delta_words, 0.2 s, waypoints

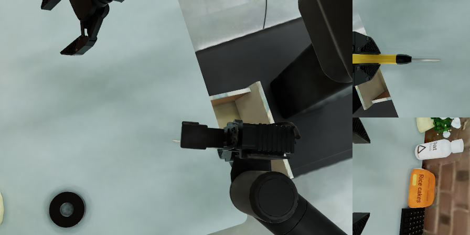R -281 798 315, -75 56 -33, -42 -2 91, 108. L 107 844 70, -13 99 4, 8 -3 100, 16. Camera 905, 0 99 16, 100 0 0

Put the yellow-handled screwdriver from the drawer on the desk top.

L left 35 down 9 near 12 tipnear 2 cw 1 tipright 3 close 16
